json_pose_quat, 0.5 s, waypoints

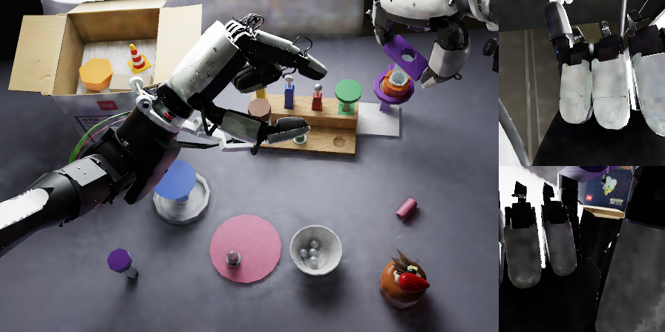R 575 -161 175, -22 42 -88, -79 -61 -10, 59, tips 38 113 70, 42 30 76, 22 73 5, 37 71 -9, 48 71 -25. L 478 -29 230, -52 -83 19, 71 -30 64, 44, tips 44 -106 72, 44 -37 75, 22 -72 11, 34 -72 -3, 47 -70 -18. Camera 136 -7 712, 47 7 -88, 1 -100 -8
{"right": {"position": [0.575, -0.161, 0.175], "rotation": [0.147, -0.876, 0.416, 0.193], "gripper": 0.059, "thumb": [0.038, 0.113, 0.070], "index": [0.042, 0.030, 0.076], "middle": [0.022, 0.073, 0.005], "ring": [0.037, 0.071, -0.009], "little": [0.048, 0.071, -0.025]}, "left": {"position": [0.478, -0.029, 0.230], "rotation": [0.583, 0.631, 0.097, -0.503], "gripper": 0.044, "thumb": [0.044, -0.106, 0.072], "index": [0.044, -0.037, 0.075], "middle": [0.022, -0.072, 0.011], "ring": [0.034, -0.072, -0.003], "little": [0.047, -0.070, -0.018]}}

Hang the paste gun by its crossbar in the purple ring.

{"right": {"position": [0.583, -0.158, 0.172], "rotation": [0.114, -0.872, 0.422, 0.221], "gripper": 0.046}, "left": {"rotation": [0.584, 0.630, 0.097, -0.503], "gripper": 0.050, "index": [0.044, -0.038, 0.074]}}
